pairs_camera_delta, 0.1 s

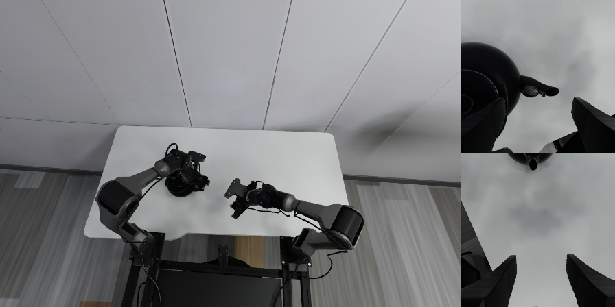R 22 193 986, -43 24 87, 49 -75 45, 54. L -151 128 1037, 13 49 86, 90 30 -30, 75. Camera 1092, 2 -50 -87

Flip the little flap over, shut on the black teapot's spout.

R: position x=+0 y=+0 z=+0 grip=+1 | L: position x=+9 y=+5 z=+1 rotation rx=+0.1 ry=+0.8 rz=-0.5 grip=-1
